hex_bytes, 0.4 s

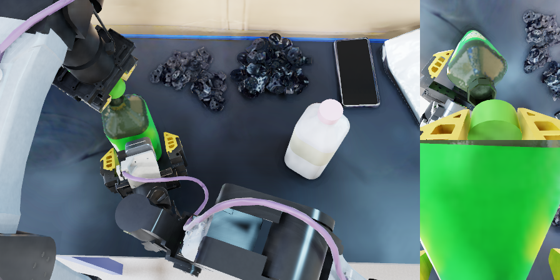R -157 740 282, -27 16 95, 96 -3 28, 90. L -168 565 311, 4 99 15, 57 -14 81, 33. Camera 815, -4 93 37, 100 4 0

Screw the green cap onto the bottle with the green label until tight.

8017FF8237F27FC80206B8087E887B8827B39BFC2C
